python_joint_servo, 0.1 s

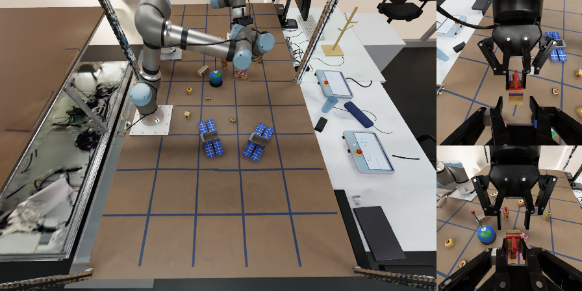R joints 86 -69 82 -83 -49 242, 588 -111 279, -20 69 -69, 96 27 -1, 31. L joints -108 -110 -86 -59 67 52, 577 -71 288, 12 -47 -88, -96 -28 1, 55. Camera 434 -1131 991, -1 49 -87, 100 -1 -1
right.servo_j([1.496, -1.209, 1.430, -1.451, -0.848, 4.226])
right.gripper.move(0.031)
left.servo_j([-1.891, -1.911, -1.495, -1.024, 1.168, 0.906])
left.gripper.move(0.055)

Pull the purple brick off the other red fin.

right.gripper.move(0.000)
left.servo_j([-1.897, -1.924, -1.501, -1.006, 1.170, 0.900])
left.gripper.move(0.056)
